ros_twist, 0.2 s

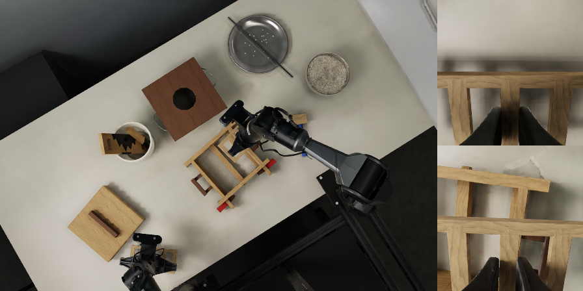R 329 -90 139, 6 18 -98, 26 -95 -15, 12. L 156 334 42, 0 0 -100, -61 -79 1, 11. Camera 247 52 1331, 8 -5 -100, -52 -86 0

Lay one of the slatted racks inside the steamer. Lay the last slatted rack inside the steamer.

right_twist: {linear: {x: -0.031, y: 0.138, z: 0.000}, angular: {x: 0.13, y: 0.06, z: -0.08}}
right_gripper: {position: 0.000}
left_twist: {linear: {x: 0.000, y: 0.000, z: 0.000}, angular: {x: 0.00, y: 0.00, z: 0.00}}
left_gripper: {position: 0.004}
